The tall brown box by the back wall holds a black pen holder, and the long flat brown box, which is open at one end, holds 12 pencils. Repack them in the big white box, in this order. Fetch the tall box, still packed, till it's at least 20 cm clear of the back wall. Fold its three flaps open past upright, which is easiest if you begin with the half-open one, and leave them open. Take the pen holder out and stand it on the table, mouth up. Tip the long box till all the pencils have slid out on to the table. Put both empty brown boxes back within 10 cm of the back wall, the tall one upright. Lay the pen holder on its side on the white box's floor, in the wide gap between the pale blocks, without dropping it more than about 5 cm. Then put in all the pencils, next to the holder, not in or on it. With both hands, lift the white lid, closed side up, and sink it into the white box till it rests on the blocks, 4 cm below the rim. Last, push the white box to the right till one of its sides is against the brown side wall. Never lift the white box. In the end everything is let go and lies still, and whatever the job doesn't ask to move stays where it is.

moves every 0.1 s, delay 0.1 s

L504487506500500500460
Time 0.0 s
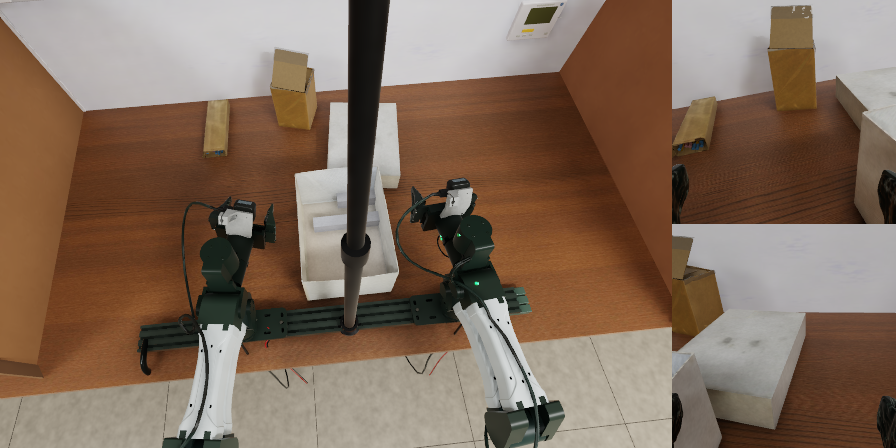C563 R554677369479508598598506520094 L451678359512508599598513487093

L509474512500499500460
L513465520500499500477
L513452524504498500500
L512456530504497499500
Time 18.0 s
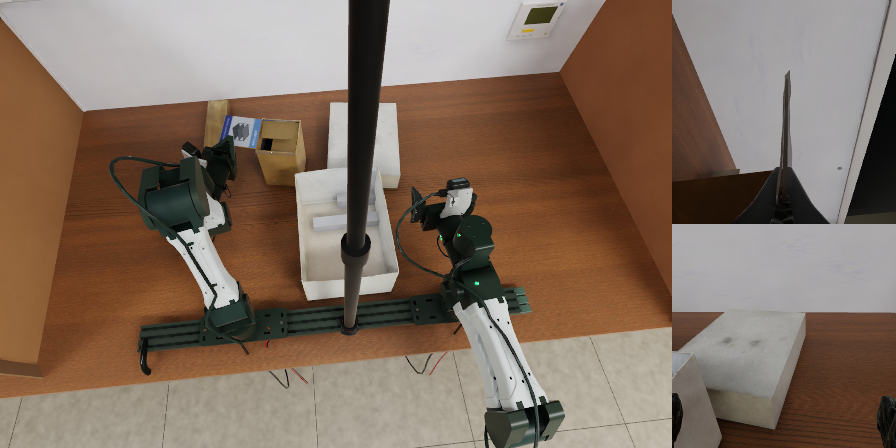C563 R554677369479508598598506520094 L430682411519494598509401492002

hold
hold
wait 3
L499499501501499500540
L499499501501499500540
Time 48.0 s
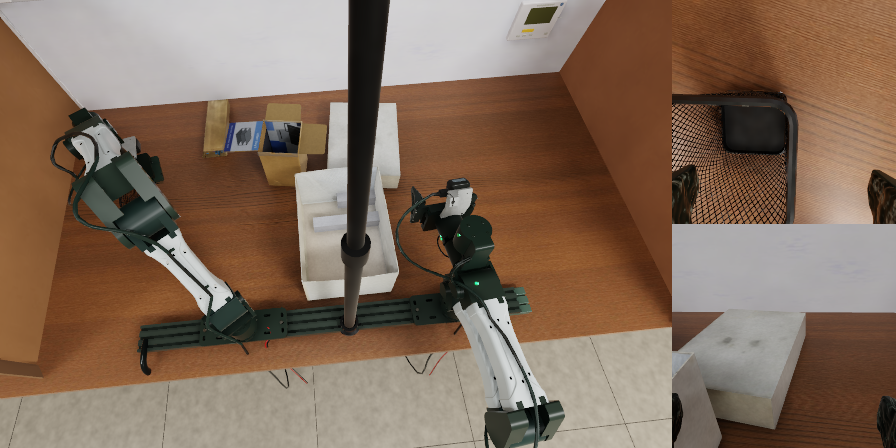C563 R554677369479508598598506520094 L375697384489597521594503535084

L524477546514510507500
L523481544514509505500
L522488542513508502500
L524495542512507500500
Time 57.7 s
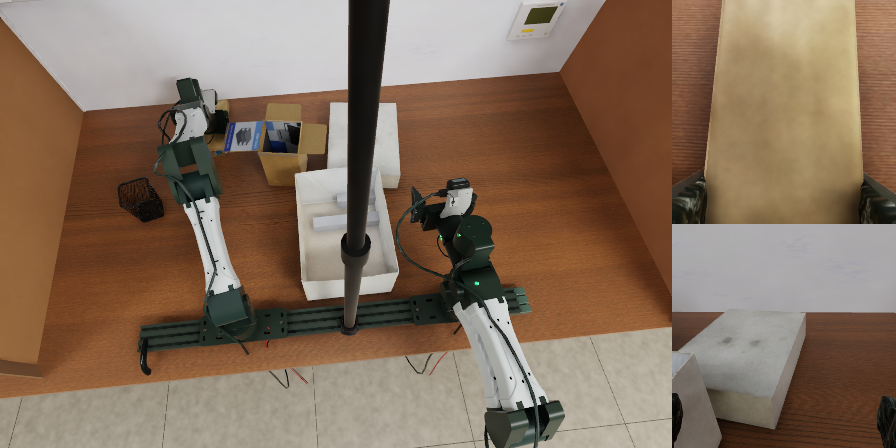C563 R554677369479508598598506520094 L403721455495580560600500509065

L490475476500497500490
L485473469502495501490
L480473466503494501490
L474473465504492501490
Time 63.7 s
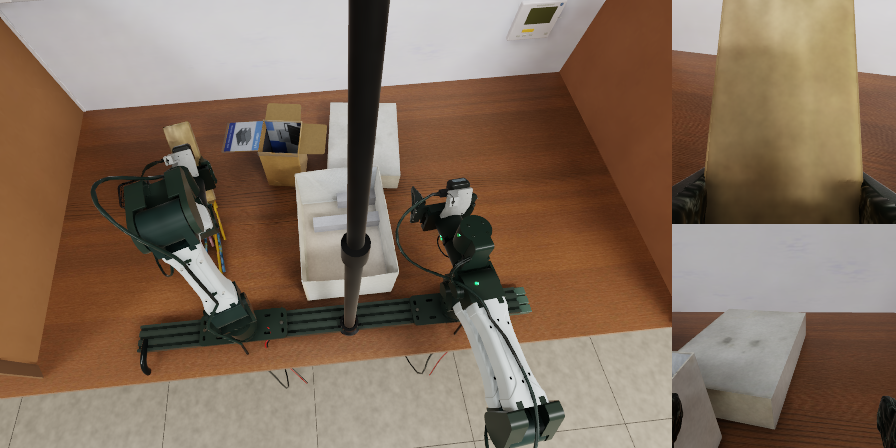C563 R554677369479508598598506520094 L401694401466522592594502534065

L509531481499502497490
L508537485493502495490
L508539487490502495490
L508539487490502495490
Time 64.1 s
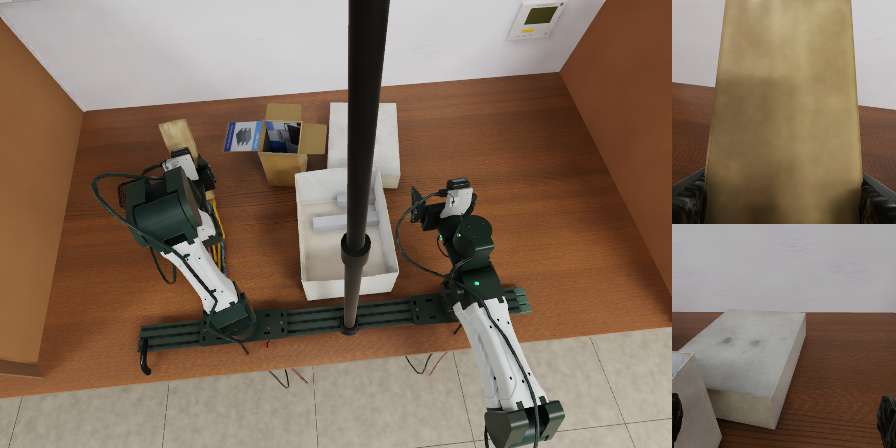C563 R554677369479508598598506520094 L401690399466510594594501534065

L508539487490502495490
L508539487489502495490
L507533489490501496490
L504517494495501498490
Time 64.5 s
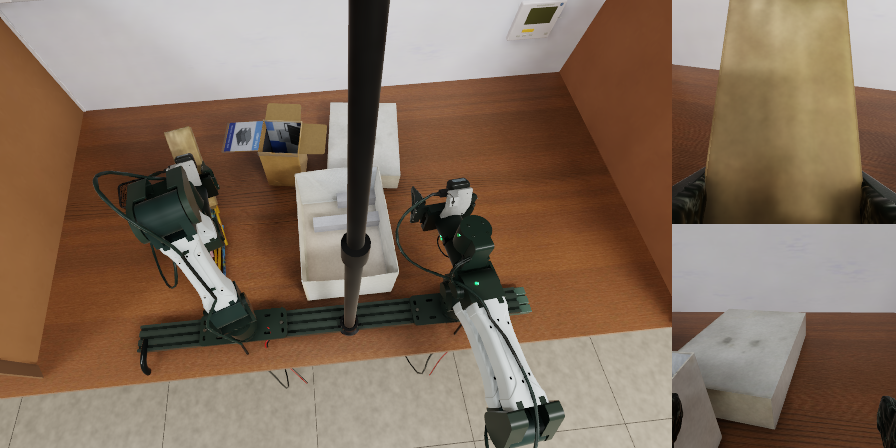C563 R554677369479508598598506520094 L403696397467516593594500533066

L502509497
L502509497
L502507498
L501505498
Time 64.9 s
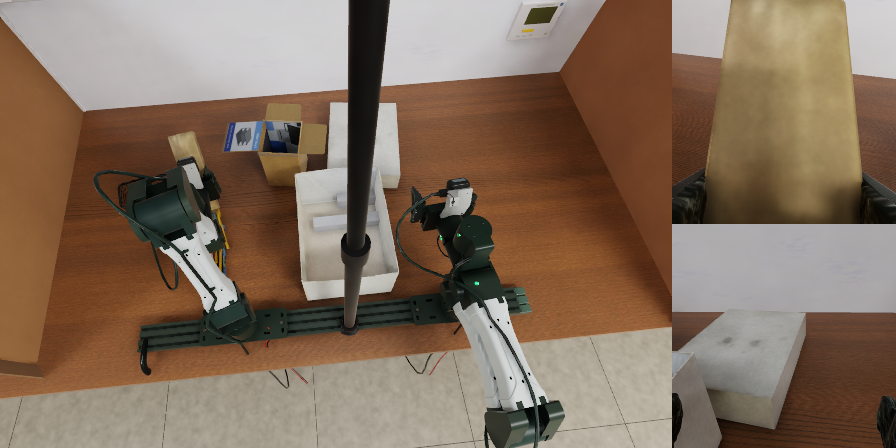C563 R554677369479508598598506520094 L403699396468519593594500533065

L500502499
hold
hold
hold
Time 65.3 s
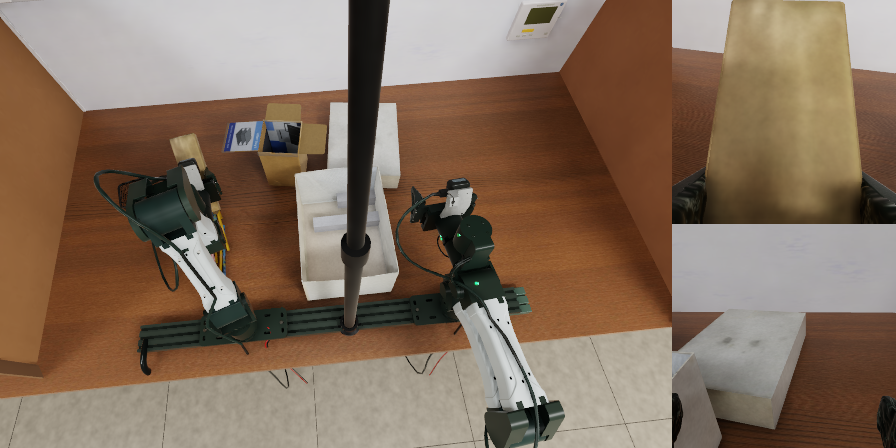C563 R554677369479508598598506520094 L404700396468520593595500532065

hold
L499499503498500499490
L498498506496500499490
L498494507
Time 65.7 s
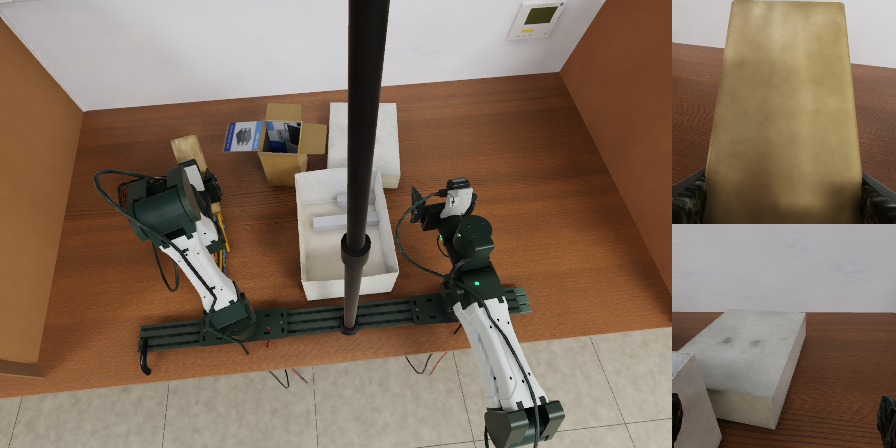C563 R554677369479508598598506520094 L404703395469525592595499532065

L495479513502500501490
L494475516502500502490
L494473515504499502490
L494471517504499503490
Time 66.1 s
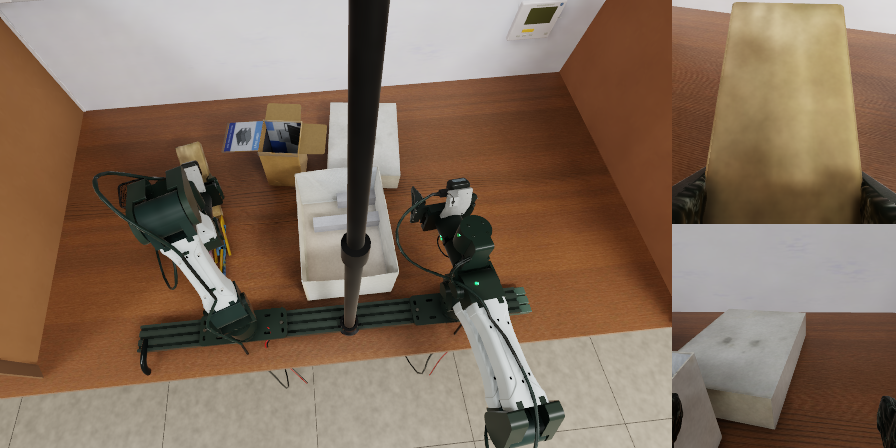C563 R554677369479508598598506520094 L404707395470534589595498533065

L494470519503500503490
L493467518505499503490
L494465516508499504490
L494466514509499505490
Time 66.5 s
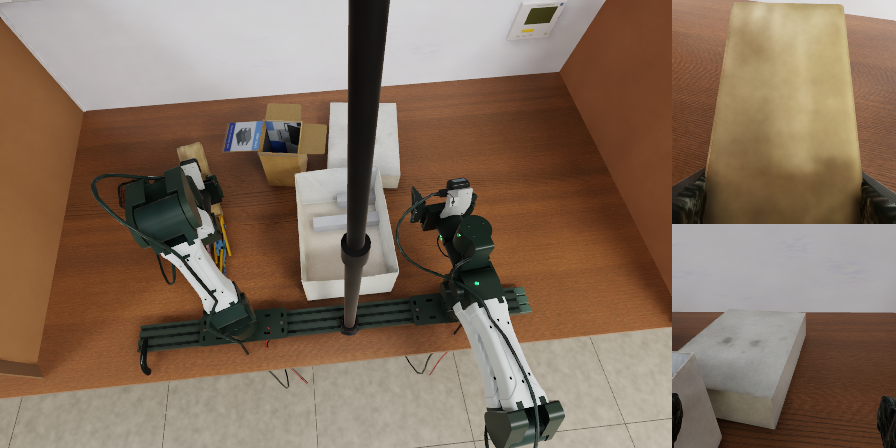C563 R554677369479508598598506520094 L404708396471539587595498533065

L494468513508499505490
L495469513508499505490
L495469513508499505490
L495474511507500504490
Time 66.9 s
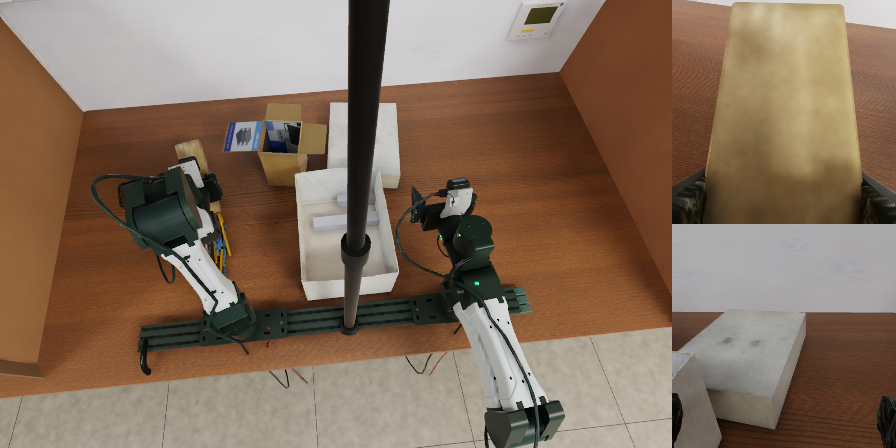C563 R554677369479508598598506520094 L403705397470537588594498533065

L498484507504500502490
L500494503
L501497501
hold
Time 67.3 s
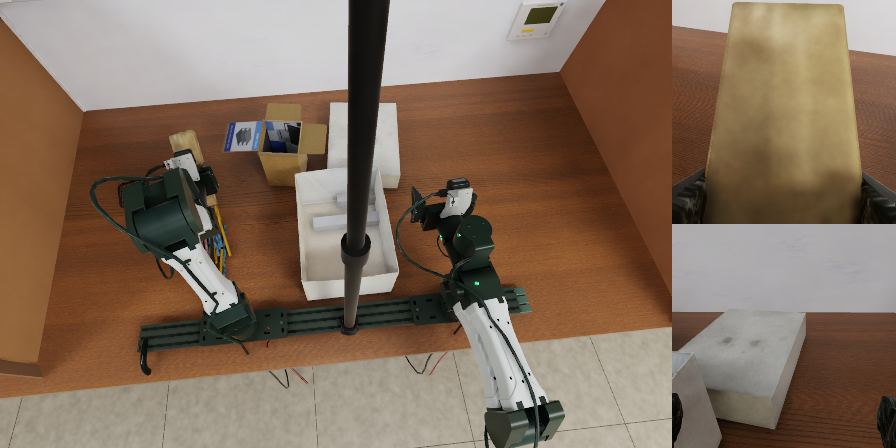C563 R554677369479508598598506520094 L402700399469532590594499533065

hold
hold
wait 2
L499503507498500500490
L497505513
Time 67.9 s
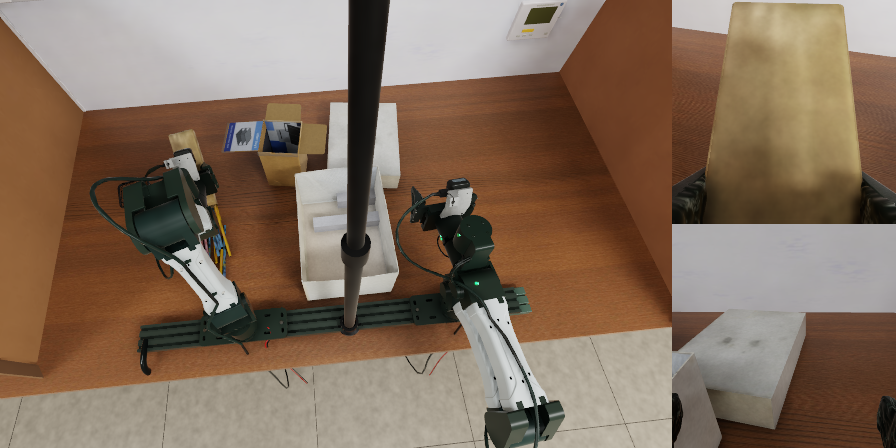C563 R554677369479508598598506520094 L402700400469532590594499533065

L495506518497500500490
L494514518495500499490
L495521516494500498490
L495522515494500498490
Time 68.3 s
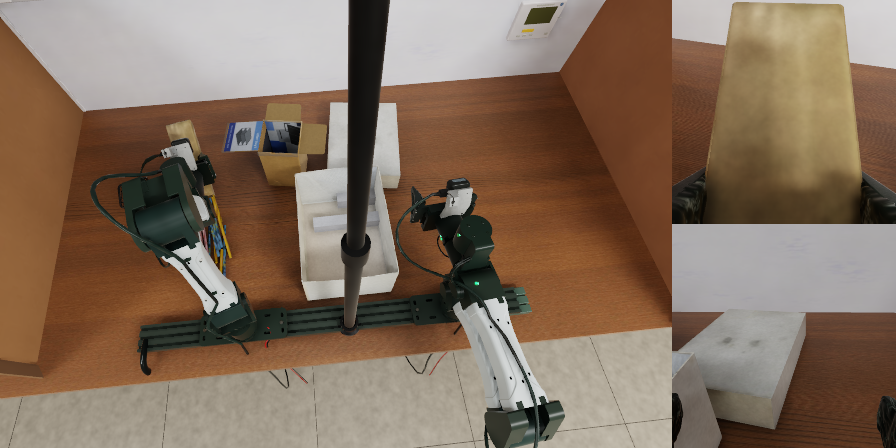C563 R554677369479508598598506520094 L400697406469531590594500533065

L496520515495500498490
L496517516496500498490
L496517516496500498490
L496517515497500498490
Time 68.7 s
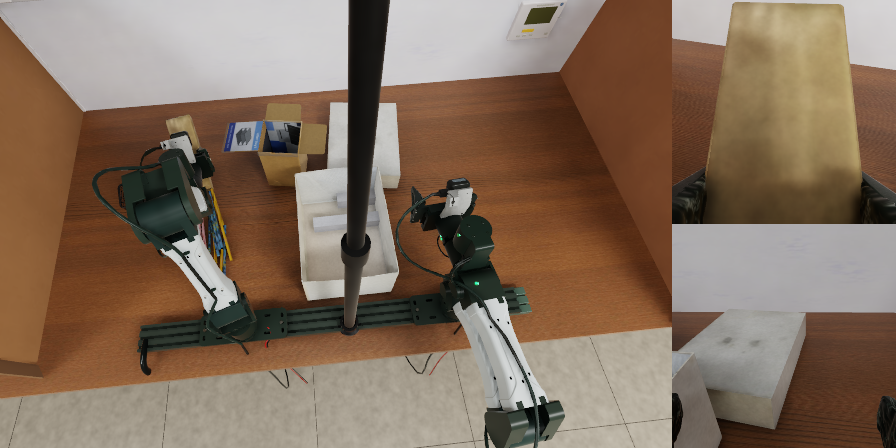C563 R554677369479508598598506520094 L398698412469533589594500533065

L497518509497500498490
L499514502500500499490
L501508498503500500490
L502504495506500501490
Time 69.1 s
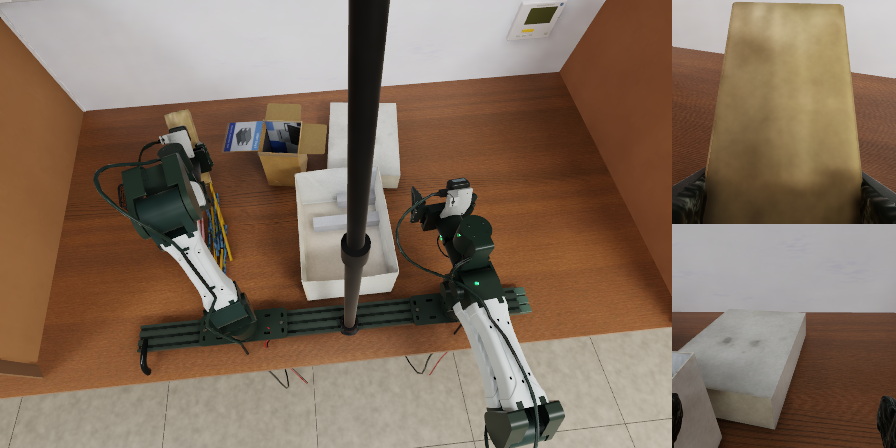C563 R554677369479508598598506520094 L396696415469529590595500533065

L503507491505500500490
L504519489
L504526490496500497490
L504527491495500497490
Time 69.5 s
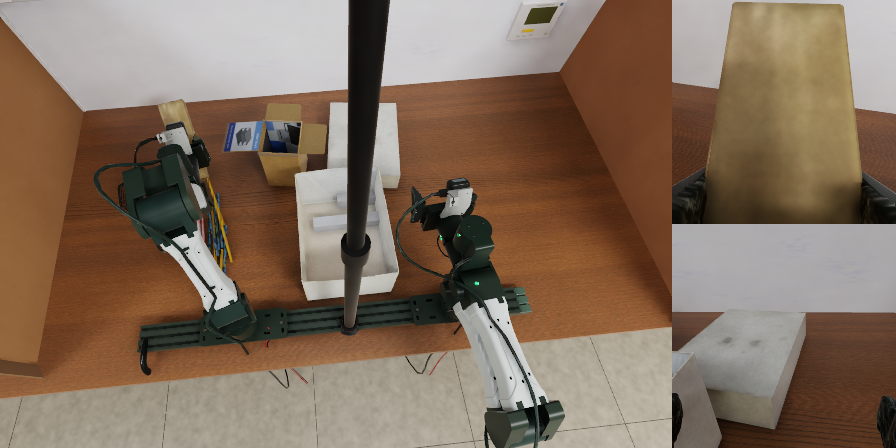C563 R554677369479508598598506520094 L396690416468518593594501533065

L503527492495500497490
L503528492495500497490
L503527492495500497490
L503525493495500497490
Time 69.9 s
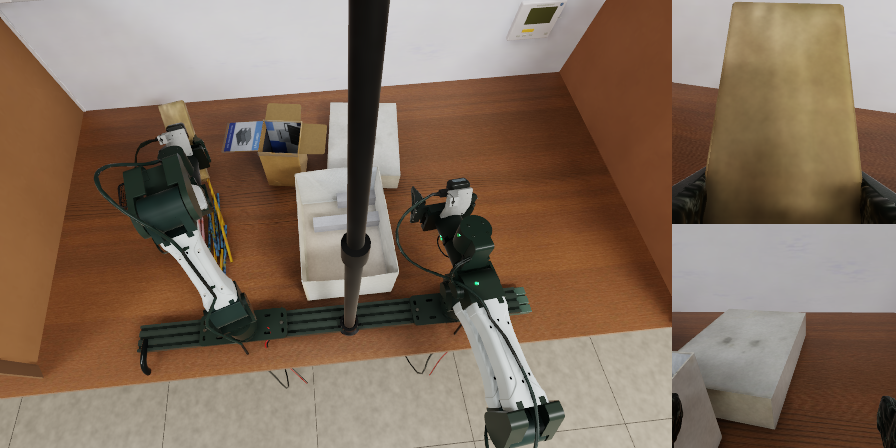C563 R554677369479508598598506520094 L396691415468519593594501533065

L502514496497500498490
L501505498
L500500500
hold
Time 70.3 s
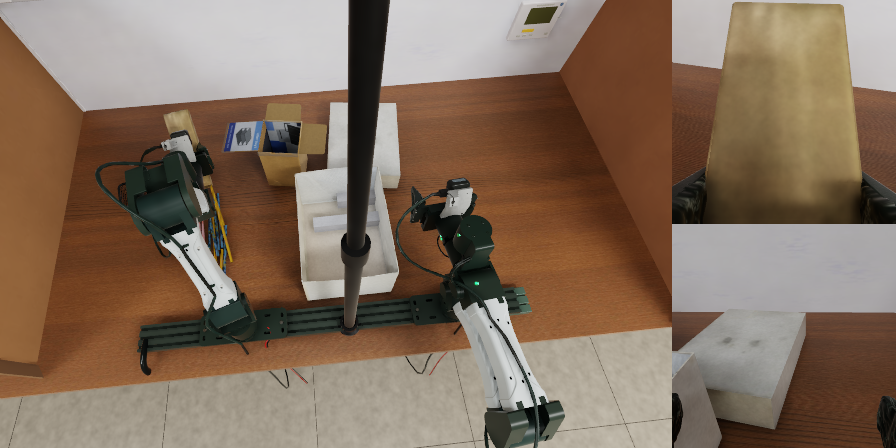C563 R554677369479508598598506520094 L397696414468523592594501533065

L498505505496500498490
L496511511492500497490
L494511517490500497490
L492502524493500498490
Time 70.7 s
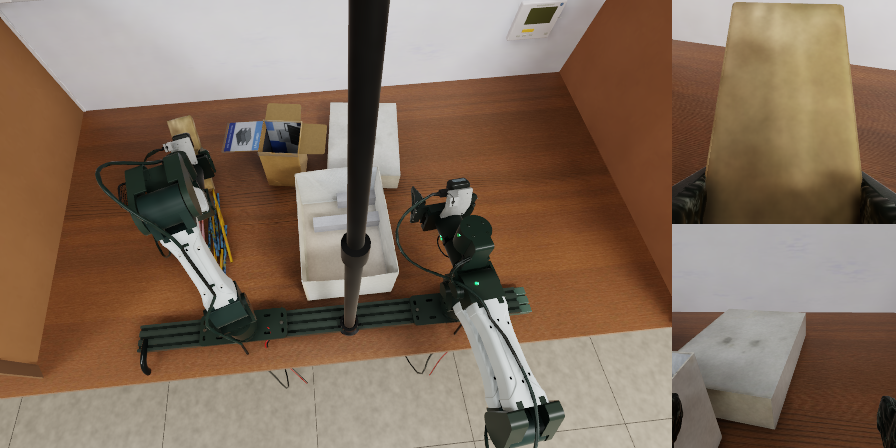C563 R554677369479508598598506520094 L397702413469532589594499533065

L491496527496500499490
L492496528497500500490
L492496528498500500490
L492496528498500500490
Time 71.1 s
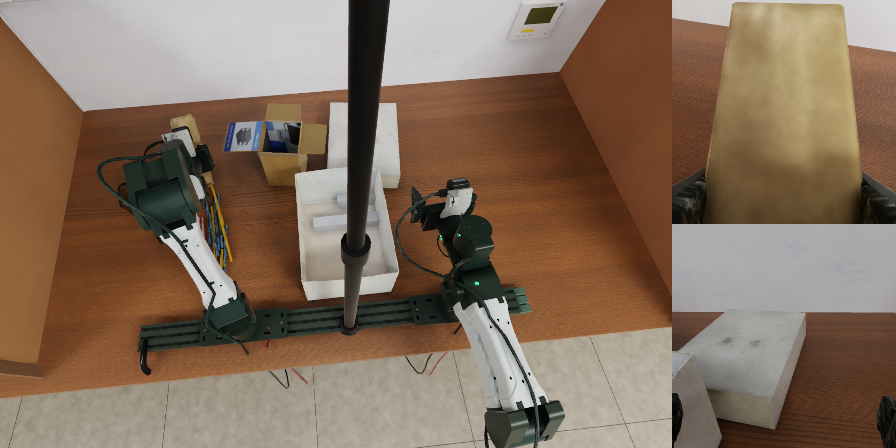C563 R554677369479508598598506520094 L395705420471541586595499533065

L490494529499500501490
L490493530499500501490
L490492530499500501490
L491491531499500501490
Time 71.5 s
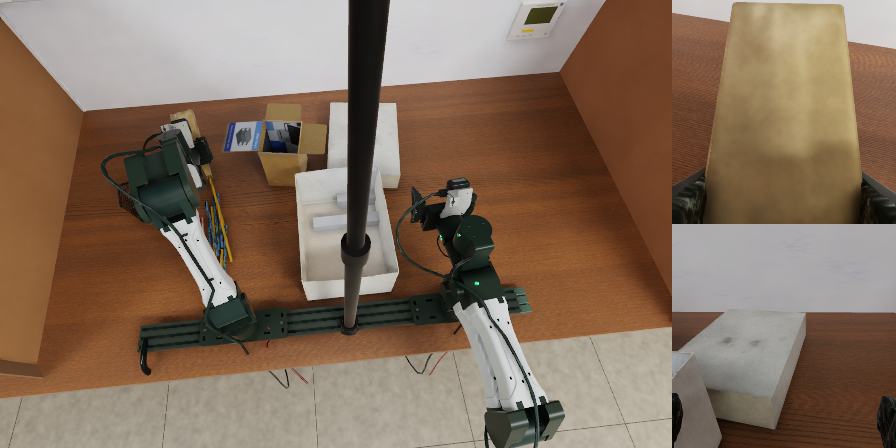C563 R554677369479508598598506520094 L392707427472545585595499533065

L490491532497500500490
L490491534495500500490
L491492537491501499490
L493493541487502498490
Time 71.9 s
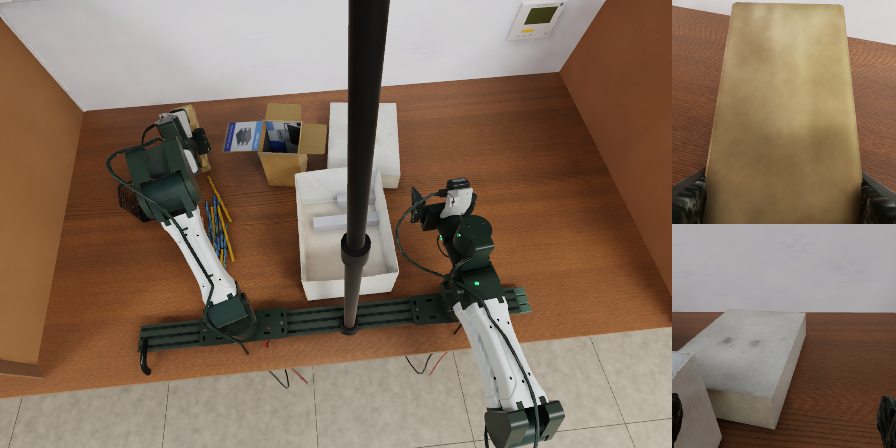C563 R554677369479508598598506520094 L389709435474554580595498532065

L504497539486506499490
L514501535488509500490
L521506529489511501490
L522507525490511501490
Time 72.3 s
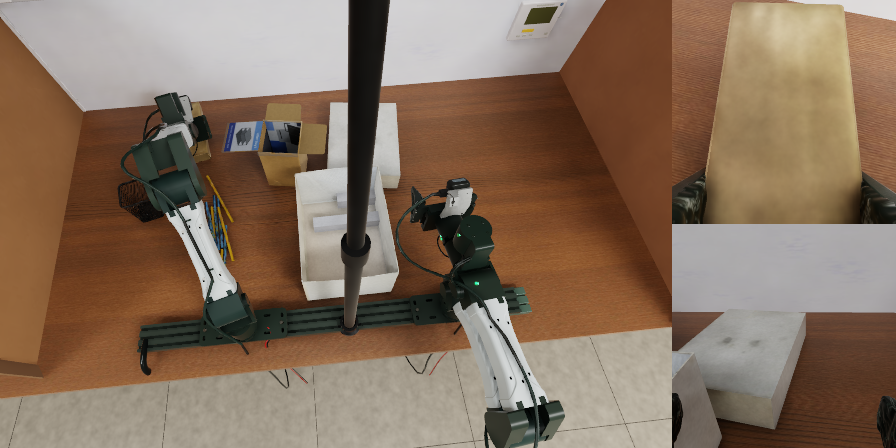C563 R554677369479508598598506520094 L391713445481570568596498529065

L518504521492510501490
L510496517497508501490
L507495515500506501490
L507500512499506501490
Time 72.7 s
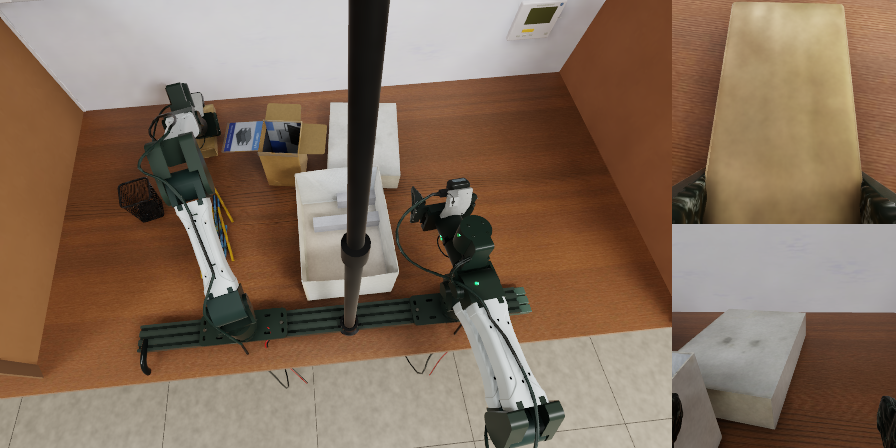C563 R554677369479508598598506520094 L396717450486577562598500522065

L508503511499506501490
L509504509499506501490
L510506507498505500490
L510508506497505500490
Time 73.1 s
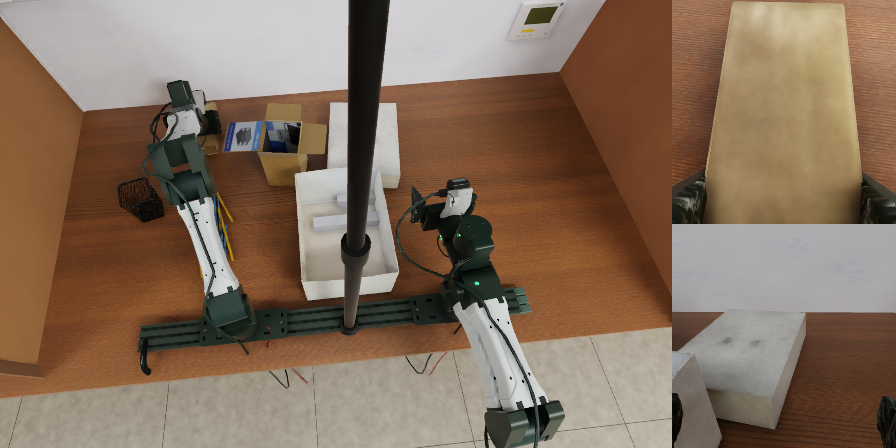C563 R554677369479508598598506520094 L397718452487578562598500520065

L511511505497505500490
L511512504497505500490
L510512502496505499490
L508511501496504499490
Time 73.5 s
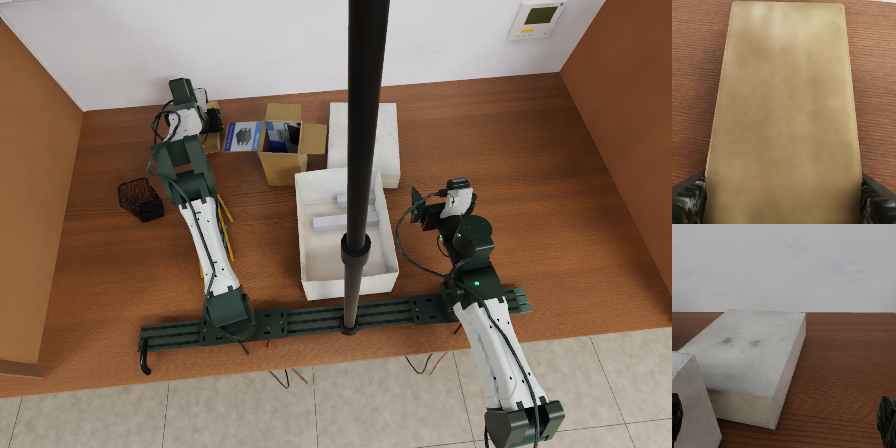C563 R554677369479508598598506520094 L397718454488578562598500519065

L508512499497504499490
L508512499497504500490
L508512498497504500490
L508512498497504500490
L507512498497504500490
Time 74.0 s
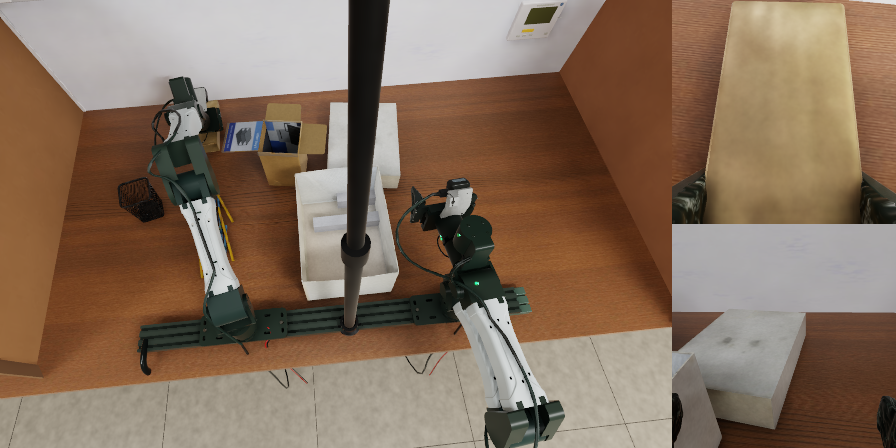C563 R554677369479508598598506520094 L398717454488578562598500519065

L507512498497504500490
L507511498497503499490
L506510498497502499490
L505510497
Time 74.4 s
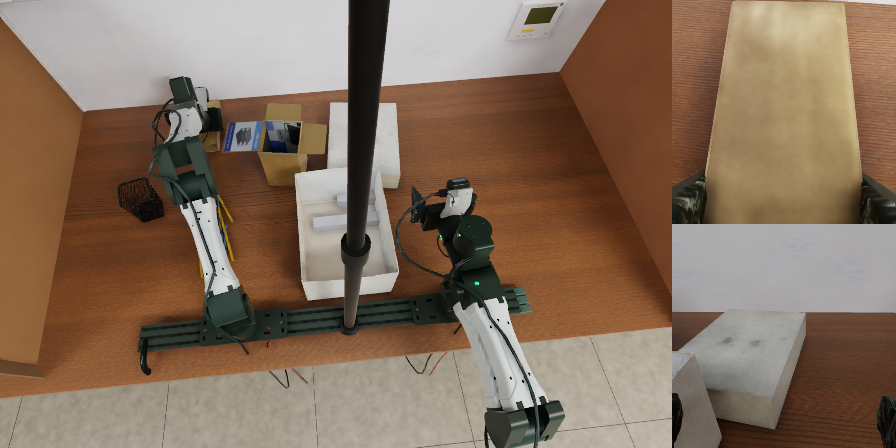C563 R554677369479508598598506520094 L398718455489578562599501516065

L504509497
L504509496
L504509496
L502508497502500500490
L501509498506500500490
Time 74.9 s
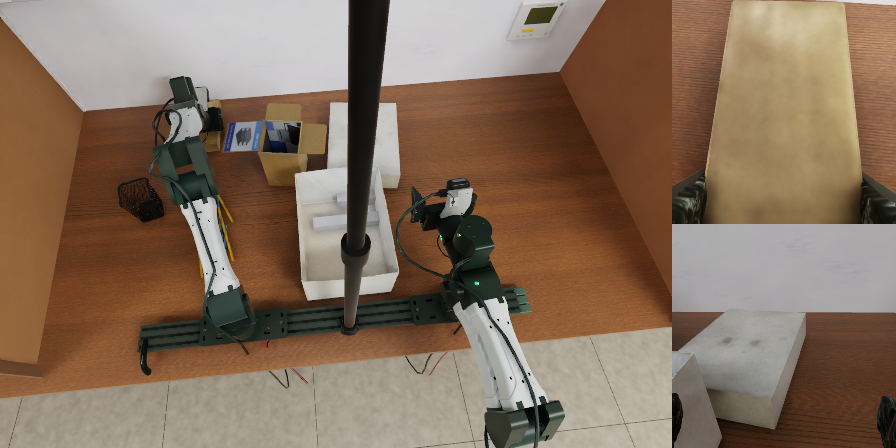C563 R554677369479508598598506520094 L398718456490577563599501516065

L500508495508499500490
L497500493509498500490
L496499493505497500490
L496499492501497499490
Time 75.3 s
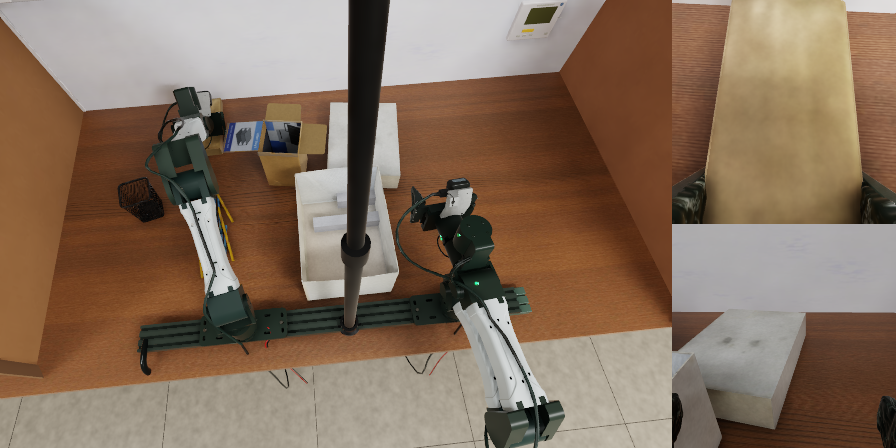C563 R554677369479508598598506520094 L399720457489570571599501514066

L496499492500497499490
L496499493500497499490
L496499493499497499490
L495499493499497499490
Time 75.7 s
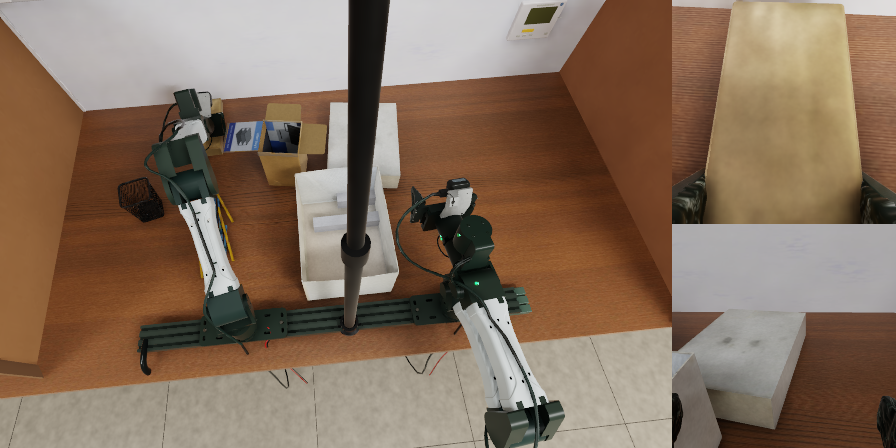C563 R554677369479508598598506520094 L399720457489569572599501514065

L495498493499497499490
L495498493499497499490
L497498495499497499518
L498497497500497499518
L498496498500497499515
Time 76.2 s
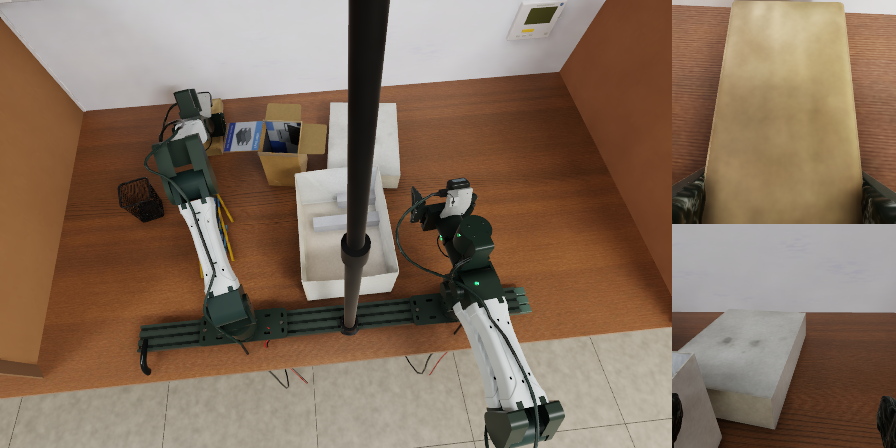C563 R554677369479508598598506520094 L400721456489570571599501514074

L495490501502497500500
L494476498502496500500
L495462495502496500500
L494446483504498495500
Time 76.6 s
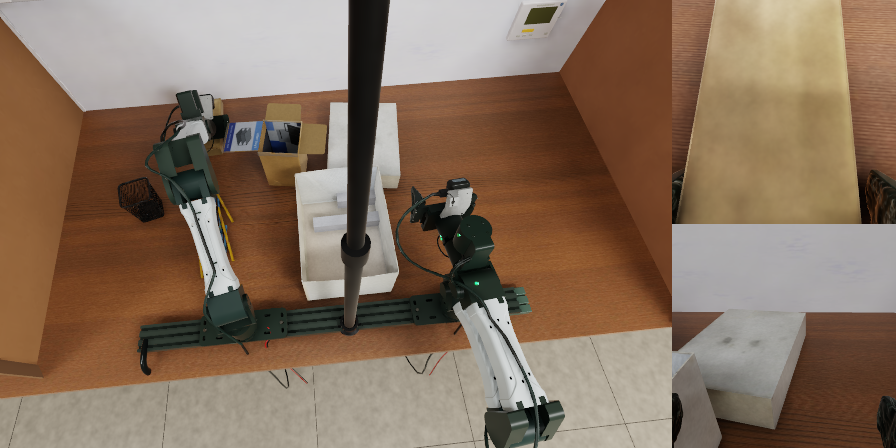C563 R554677369479508598598506520094 L401723455490572569599500514082

L492431472507500492500
L489432480509499493500
L486418479514500489500
L480422488514498492500
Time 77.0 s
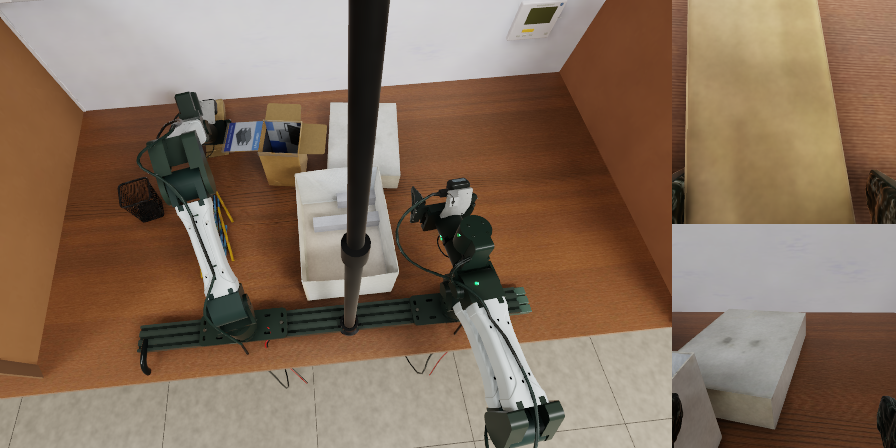C563 R554677369479508598598506520094 L407720446500577564599492509082

L478427495514496495500
L480418489516497492500
L483427489514497493500
L482431495514496495500
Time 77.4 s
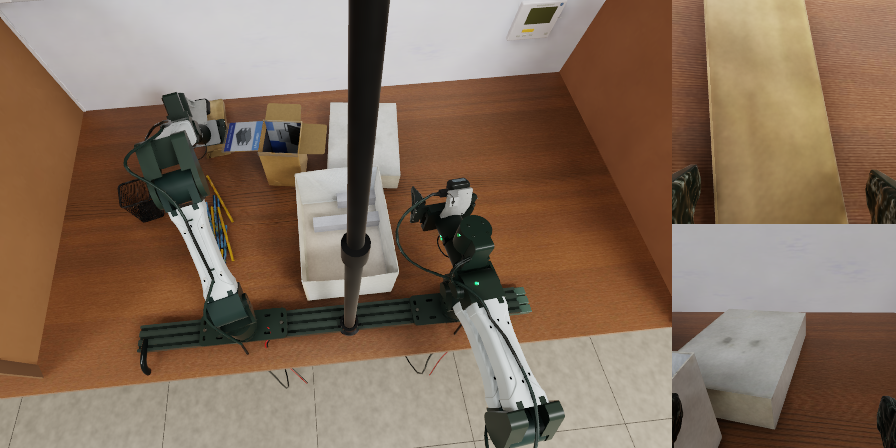C563 R554677369479508598598506520094 L407714440509574566598483506082

L482422487515497493500
L484431487513496494500
L485419477514497490500
L483425485514496493500
